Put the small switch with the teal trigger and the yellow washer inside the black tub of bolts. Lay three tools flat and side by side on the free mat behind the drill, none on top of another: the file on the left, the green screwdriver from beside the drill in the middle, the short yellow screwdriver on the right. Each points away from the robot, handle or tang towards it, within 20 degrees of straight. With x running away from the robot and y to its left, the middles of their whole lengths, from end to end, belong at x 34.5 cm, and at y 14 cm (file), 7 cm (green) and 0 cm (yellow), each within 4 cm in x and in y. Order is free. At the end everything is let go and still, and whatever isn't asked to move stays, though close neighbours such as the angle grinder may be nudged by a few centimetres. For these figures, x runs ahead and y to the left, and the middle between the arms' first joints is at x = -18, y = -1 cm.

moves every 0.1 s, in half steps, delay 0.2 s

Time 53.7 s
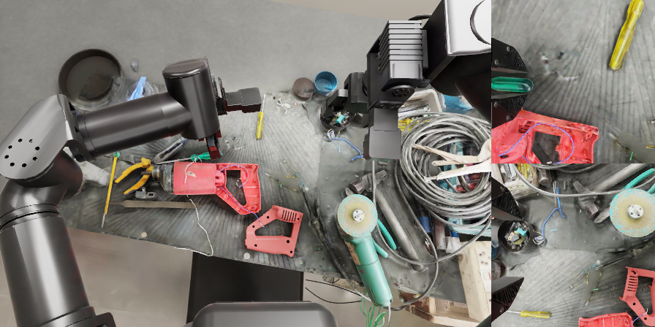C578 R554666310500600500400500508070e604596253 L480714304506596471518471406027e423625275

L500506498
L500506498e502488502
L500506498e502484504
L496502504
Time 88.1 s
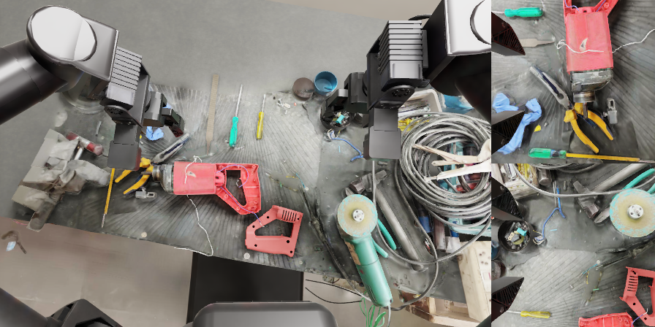C578 R554666310500600500400500508070e604596253 L452682309500600500400500508069e405583259

hold
hold
hold
hold
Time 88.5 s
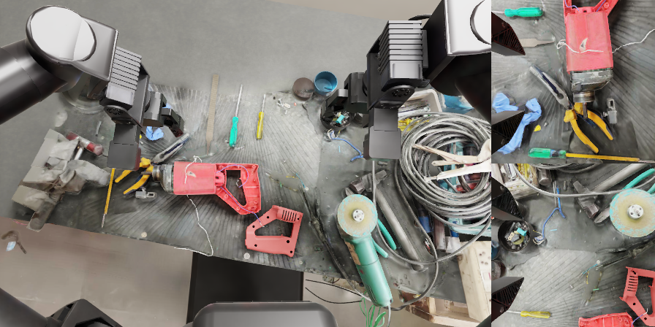C578 R554666310500600500400500508070e604596253 L452682309500600500400500508069e405583259

hold
hold
hold
hold
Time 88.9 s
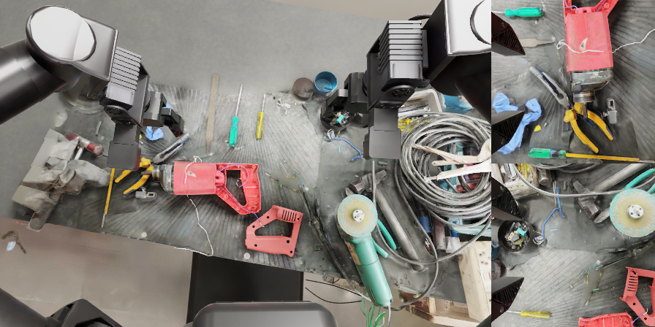C578 R554666310500600500400500508070e604596253 L452682309500600500400500508069e405583259

done
